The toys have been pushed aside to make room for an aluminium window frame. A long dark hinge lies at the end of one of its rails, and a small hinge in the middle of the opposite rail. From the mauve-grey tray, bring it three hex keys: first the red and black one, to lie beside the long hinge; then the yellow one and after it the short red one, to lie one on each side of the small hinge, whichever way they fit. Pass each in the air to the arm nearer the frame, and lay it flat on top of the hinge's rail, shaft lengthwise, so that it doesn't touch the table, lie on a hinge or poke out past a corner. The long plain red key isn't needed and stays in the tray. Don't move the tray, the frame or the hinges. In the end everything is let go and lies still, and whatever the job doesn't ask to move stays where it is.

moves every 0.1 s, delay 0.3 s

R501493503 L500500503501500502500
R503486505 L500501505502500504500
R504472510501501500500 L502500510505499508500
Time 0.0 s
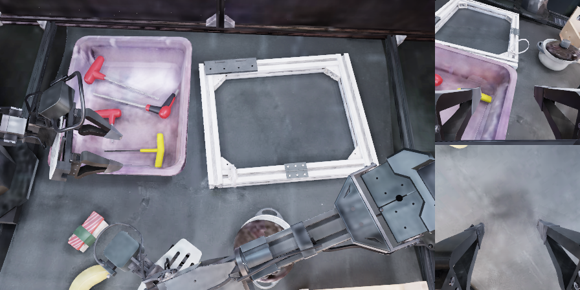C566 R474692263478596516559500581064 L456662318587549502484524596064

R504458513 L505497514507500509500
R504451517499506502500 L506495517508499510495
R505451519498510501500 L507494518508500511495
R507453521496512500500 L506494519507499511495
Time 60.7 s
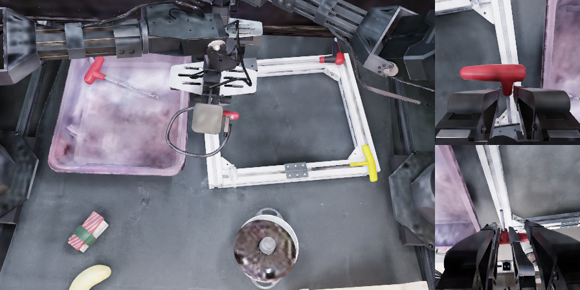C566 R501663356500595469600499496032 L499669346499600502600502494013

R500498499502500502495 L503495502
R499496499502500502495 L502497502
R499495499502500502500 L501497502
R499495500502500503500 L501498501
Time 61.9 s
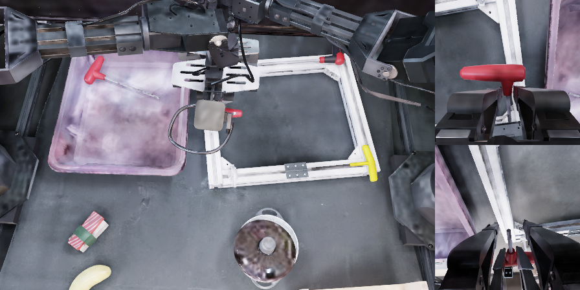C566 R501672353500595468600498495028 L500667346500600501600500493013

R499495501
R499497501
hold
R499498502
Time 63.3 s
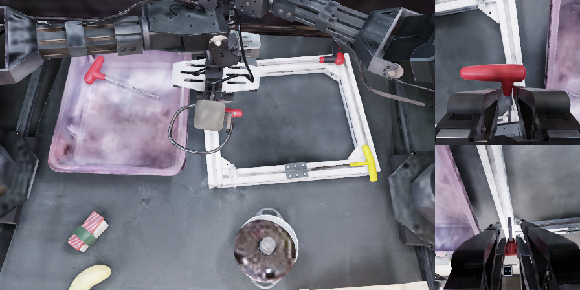C566 R500668353498595470600500496017 L500667346500600501600500493013

hold
hold
hold
hold
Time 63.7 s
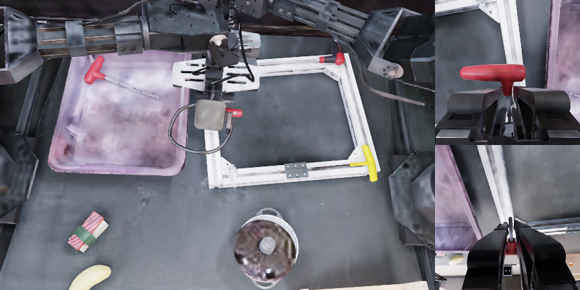C566 R500667353498595470600500496004 L500667347501600501600499493013

hold
L498501499
hold
hold
L499501498
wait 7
L500499500500500500520
L500500500500500500520
L500500500500500500516
hold
hold
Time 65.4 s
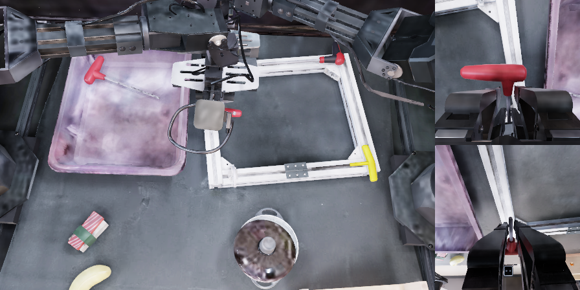C566 R500667353498595470600500495004 L500668347500600501600500493022

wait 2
L501489498
L500479495
L494469493
L488464491
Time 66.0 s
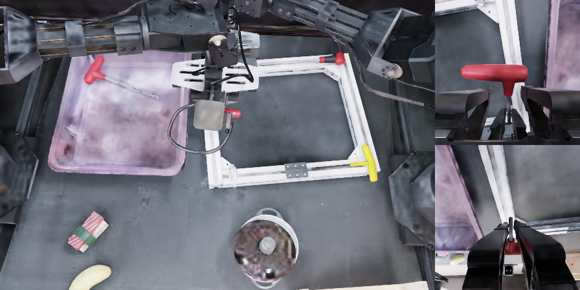C566 R500667353498595470600500495004 L500668346500600501600500493031

R510501499500501500496 L477470492
R518500499500502500496 L467484492
R527498493500509500496 L462491494
R533497489500515500496 L461494495
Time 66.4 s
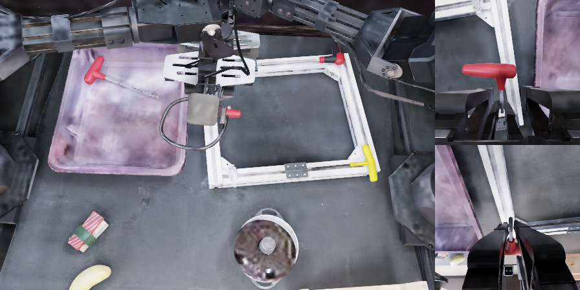C566 R500668353498595470600500495004 L496659345500600501600500494031

R529498486500521501496 L461495497
R522499482500523501496 L460496498
R517500480500524500496 L466497500
R515501480500524500496 L473498500
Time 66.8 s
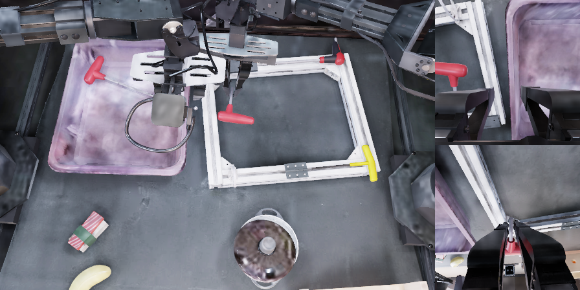C566 R509667350495595470599500484004 L483656342500600501600500494031

R514503478499523499496 L484501501
R514503476499522500496 L493501502
R514504476499522500496 L497503502
R514504477499523499496 L499503502
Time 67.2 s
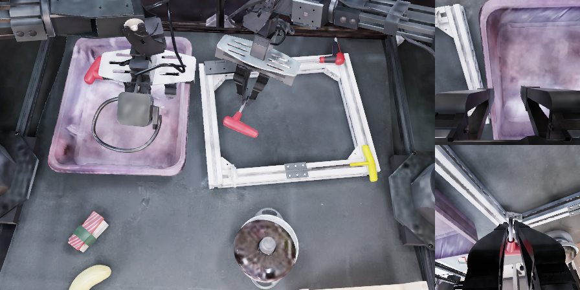C566 R514667344486595474590501456004 L473654342501600501600499494031

R514505477499523499496 L499503502
R514506476499523499496 L499502503
R514506477499523499496 L499502502
R515507477499522498496 L499502502
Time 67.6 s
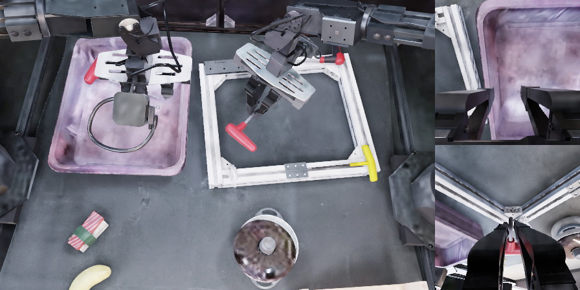C566 R518666337478595479573502432004 L472654342501600501600499494031

R516508477499522498496
R516508477499522498497
R516508478500522498497
R516509478500522498497
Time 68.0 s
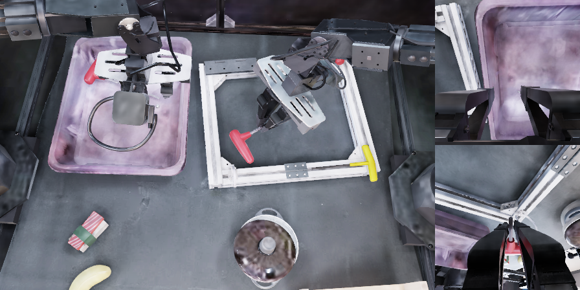C566 R522665330472595486550502413004 L472654342501600501600499493031

R515517478500521498497
R515524479499520498496
R511532485499513497496
R507533491500507497497
